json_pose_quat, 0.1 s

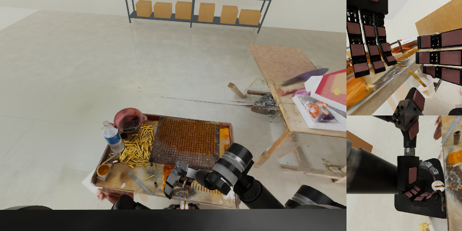R 291 -5 146, 10 90 -43, -13 -42 -90, 117, tips -37 84 168, 68 210 227, 70 237 201, 67 254 167. L 279 -64 -28, 28 -25 -93, 4 97 -25, 33, tips -21 -98 159, -27 -145 160, -40 -148 123, -38 -167 96. Base. Camera 110 2 893, 64 -1 -77, 0 -100 1
{"right": {"position": [0.291, -0.005, 0.146], "rotation": [0.535, -0.841, 0.081, -0.007], "gripper": 0.117, "thumb": [-0.037, 0.084, 0.168], "index": [0.068, 0.210, 0.227], "middle": [0.070, 0.237, 0.201], "ring": [0.067, 0.254, 0.167]}, "left": {"position": [0.279, -0.064, -0.028], "rotation": [0.144, 0.003, 0.981, -0.126], "gripper": 0.033, "thumb": [-0.021, -0.098, 0.159], "index": [-0.027, -0.145, 0.160], "middle": [-0.040, -0.148, 0.123], "ring": [-0.038, -0.167, 0.096]}, "base": [0.000, 0.000, 0.000]}

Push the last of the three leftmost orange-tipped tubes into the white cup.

{"right": {"position": [0.287, -0.005, 0.145], "middle": [0.070, 0.238, 0.201], "ring": [0.067, 0.253, 0.166]}, "left": {"position": [0.279, -0.066, -0.028], "gripper": 0.031, "thumb": [-0.020, -0.098, 0.159], "middle": [-0.040, -0.148, 0.122], "ring": [-0.038, -0.166, 0.096]}}
